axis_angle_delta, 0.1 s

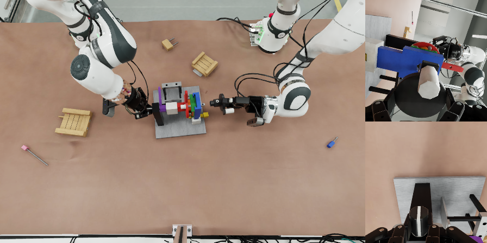R 493 -131 172, -4 34 -94, -99 -10 1, 27. L 461 180 173, -6 -100 4, 25 3 97, 76. Camera 827 30 932, -34 -2 -94, 0 100 -2

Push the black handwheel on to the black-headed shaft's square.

right gripper: 0.0
left position: 0.2 -1.5 -0.5; rotation: -0.33 0.91 -0.26 1.1; gripper: 3.6
